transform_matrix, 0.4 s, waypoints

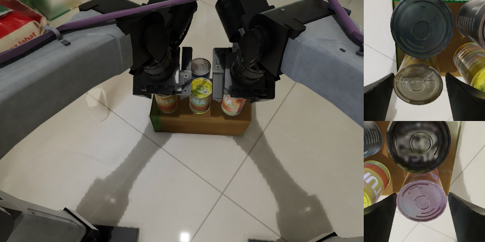R 327 -81 155, 42 0 -91, 2 -100 1, 70. L 327 83 154, 42 1 -91, 3 -100 0, 70. Camera 50 4 577, 44 7 -90, 8 -100 -4
right matrix: 0.909 0.023 0.416 0.327 0.024 -1.000 0.003 -0.081 0.415 0.008 -0.910 0.155; gripper: 0.070
left matrix: 0.909 0.028 0.416 0.327 0.025 -1.000 0.012 0.083 0.416 -0.001 -0.909 0.154; gripper: 0.070

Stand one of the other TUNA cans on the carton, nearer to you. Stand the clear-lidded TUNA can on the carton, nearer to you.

right matrix: 0.908 0.024 0.419 0.312 0.025 -1.000 0.003 -0.105 0.418 0.007 -0.908 0.229
left matrix: 0.911 0.017 0.412 0.310 0.012 -1.000 0.014 0.105 0.412 -0.008 -0.911 0.227
